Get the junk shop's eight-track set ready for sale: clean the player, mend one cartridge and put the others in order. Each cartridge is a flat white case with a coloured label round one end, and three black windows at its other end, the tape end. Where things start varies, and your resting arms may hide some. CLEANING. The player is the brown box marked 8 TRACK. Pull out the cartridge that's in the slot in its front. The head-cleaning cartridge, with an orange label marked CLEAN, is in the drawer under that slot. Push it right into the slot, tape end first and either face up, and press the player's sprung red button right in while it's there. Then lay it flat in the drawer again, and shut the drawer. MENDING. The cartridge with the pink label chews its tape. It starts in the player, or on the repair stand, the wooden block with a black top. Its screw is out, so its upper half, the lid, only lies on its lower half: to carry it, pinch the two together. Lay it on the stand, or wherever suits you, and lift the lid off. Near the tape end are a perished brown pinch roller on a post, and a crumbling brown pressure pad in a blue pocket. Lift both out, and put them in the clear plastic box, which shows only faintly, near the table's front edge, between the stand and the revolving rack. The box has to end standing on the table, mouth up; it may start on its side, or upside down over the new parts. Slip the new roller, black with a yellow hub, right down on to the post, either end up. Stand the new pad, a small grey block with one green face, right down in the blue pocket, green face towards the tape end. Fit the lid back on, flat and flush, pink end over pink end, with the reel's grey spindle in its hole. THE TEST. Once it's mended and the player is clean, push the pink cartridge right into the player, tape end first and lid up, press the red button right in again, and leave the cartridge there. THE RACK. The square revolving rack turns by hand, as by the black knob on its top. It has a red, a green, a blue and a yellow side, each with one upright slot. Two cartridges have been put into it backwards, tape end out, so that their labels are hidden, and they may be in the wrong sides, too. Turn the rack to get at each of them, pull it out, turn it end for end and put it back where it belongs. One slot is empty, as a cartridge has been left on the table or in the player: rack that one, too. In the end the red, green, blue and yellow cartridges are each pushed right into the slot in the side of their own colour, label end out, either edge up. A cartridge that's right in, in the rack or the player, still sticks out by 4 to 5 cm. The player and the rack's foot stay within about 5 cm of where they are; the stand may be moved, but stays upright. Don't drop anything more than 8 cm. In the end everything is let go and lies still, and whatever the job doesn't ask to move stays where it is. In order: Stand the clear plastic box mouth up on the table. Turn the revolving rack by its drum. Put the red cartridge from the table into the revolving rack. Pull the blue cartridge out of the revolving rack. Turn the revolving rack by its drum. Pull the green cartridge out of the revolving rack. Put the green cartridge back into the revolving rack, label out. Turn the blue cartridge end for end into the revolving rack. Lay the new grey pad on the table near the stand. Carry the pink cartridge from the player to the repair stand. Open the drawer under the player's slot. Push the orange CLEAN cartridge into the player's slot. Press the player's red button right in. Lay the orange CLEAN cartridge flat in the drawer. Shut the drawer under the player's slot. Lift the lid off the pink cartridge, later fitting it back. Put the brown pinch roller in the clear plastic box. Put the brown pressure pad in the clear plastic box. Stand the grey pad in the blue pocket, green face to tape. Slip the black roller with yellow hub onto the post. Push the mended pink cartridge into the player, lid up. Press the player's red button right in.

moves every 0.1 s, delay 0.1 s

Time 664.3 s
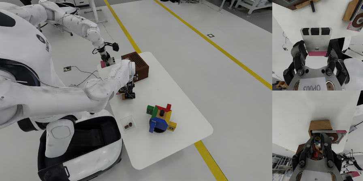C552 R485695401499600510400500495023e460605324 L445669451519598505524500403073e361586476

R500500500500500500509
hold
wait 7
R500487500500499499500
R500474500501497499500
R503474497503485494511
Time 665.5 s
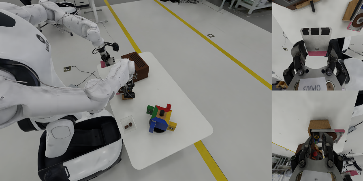C552 R484692401499600510400500493034e462604322 L445669451519598505524500403073e362586475

R506480492504475488511
R506485482503472486517 L505504489
R506485477502472485511 L509507478500502502500
R507486470501472485516 L514511462499504504500
R507486466501472485511 L518512455499505505500
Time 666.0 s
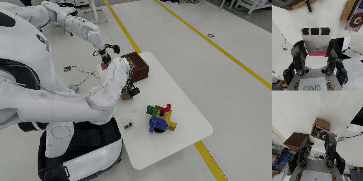C552 R485682394516597519419524446058e470597305 L448671444516599504523501403073e369589473

R509487459499473483516 L521512450499506504500
R509487455498473483511 L521512450500505504500
R508487453497473483517 L520512449500505505500
R509486450496475482511 L521512449499505505500
R508487448495475482516 L522514453499505505500
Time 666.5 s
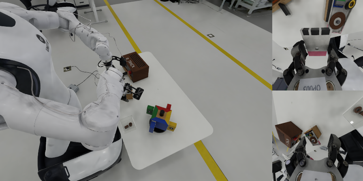C552 R488677375532591528462539416081e474588285 L457677420509600502515501401073e388596464

R508487446494476481511 L522516456499506505500
R508487445493477480517 L519517470499506505500
R507487445492477481511 L516516483499505506500
R508487446491478481512 L509509495500502504500
R509486447491479479507 L504502498e508493497
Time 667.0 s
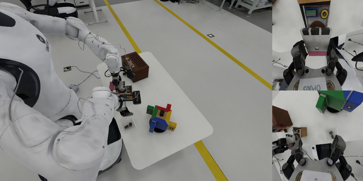C552 R491671350547580536518532407105e468577261 L466685405500600500506500400073e404600451

R508486450490480479500 Le504491502
R506487453489482480500 L502499501
R506488465492486484500
R505490475494490488500
R504493488497496493500e495490496
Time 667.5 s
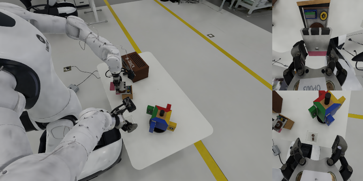C552 R494665328559569542555503417110e458567245 L466685405499600500505500400073e406599450

R501496497e501494501
R500497502
hold
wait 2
L503501501
L505502501
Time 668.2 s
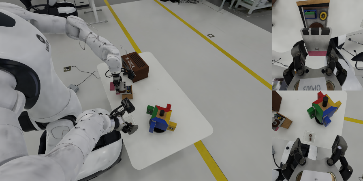C552 R495664326561567542557500418110e457565244 L466685405499600500505500400073e406599449

L507503501
L507503500
L507502500
L506502500
L507503501e505495497
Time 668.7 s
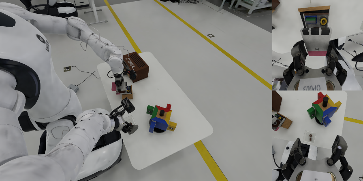C552 R495664326561567542557500418110e457565244 L470687405499600500505500400073e408599447

L507503500e505494497
L507502502
L507502501
L507503501499500499500
L506503501
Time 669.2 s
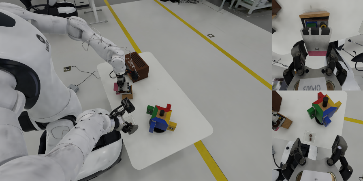C552 R495664326561567542557500418110e457565244 L473688405499600500505500400073e411598445

L504504500
L503506499
L502506499
L501507499
L500508499
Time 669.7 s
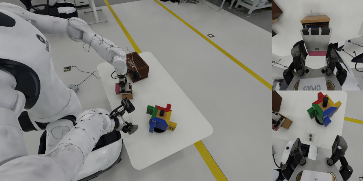C552 R495664326561567542557500418110e457565244 L476690406500600499506499400073e411599443

L499507499
L498507499e502499497
L498508499
L500505501
L500504501
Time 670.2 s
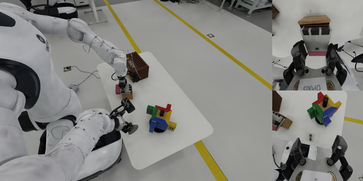C552 R495664326561567542557500418110e457565244 L475693406500600499506499400073e412599442

L499505500
L498506500
L498506499
L499504499
L499503499
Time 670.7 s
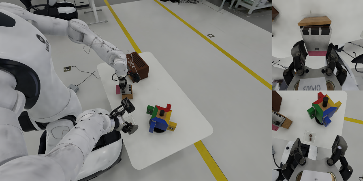C552 R495664326561567542557500418110e457565244 L476695406500600499506499400073e412600441

L499502500
L498501500
L498501500
L498501500
L499502500
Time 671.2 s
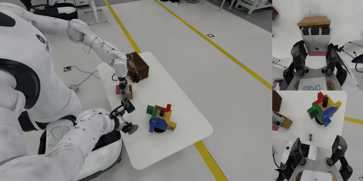C552 R495664326561567542557500418110e457565244 L476695405500600499505499400073e412600441

L499501500
hold
L499501500500500500520
L499501500500500500520
L500500500500500500513
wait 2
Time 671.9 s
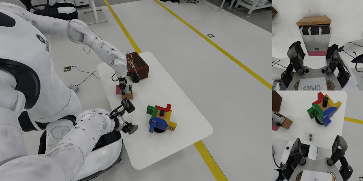C552 R495664326561567542557500418110e457565244 L475695405500600499505499400091e411600442

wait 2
L500487500500498498500
L499475500500496496500
L496474500498488487494
L491480500496480480494
L480487498493479480490
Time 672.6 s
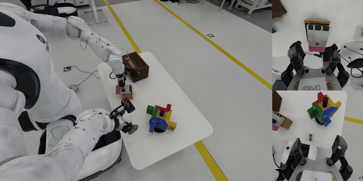C552 R495664326561567542557500418110e457565244 L475687406514599500520497402088e404600449

L478488495491479479493
L476492497489479479490
L482497497494487489493e428571465
L481499496494486491500e427567449
L482496496488479483493e412560438
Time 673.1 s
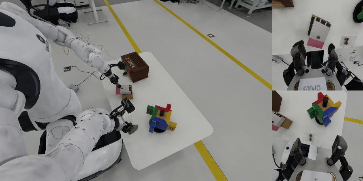C552 R495664326561567542557500418110e457565244 L469681406548588497541475412074e372618453

L470504500482475480494e400541438
L470509502481478480491
L474511500480482481494
L480514501480483481490
L482518502480484481493
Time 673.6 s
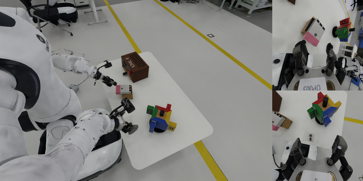C552 R495664326561567542557500418110e457565244 L461680405579561496548433443062e335634427

L487522502479487481492
L491525502478489481495
L498526503478491482500
L502527502478493482500
L507521504483495486500
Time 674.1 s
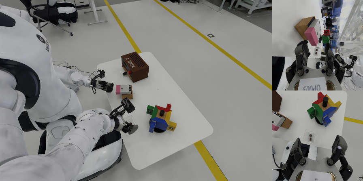C552 R495664326561567542557500418110e457565244 L458689405597524495523404485052e327634412

L508517502488497490500
L507508502494498494500
L503505501
hold
hold
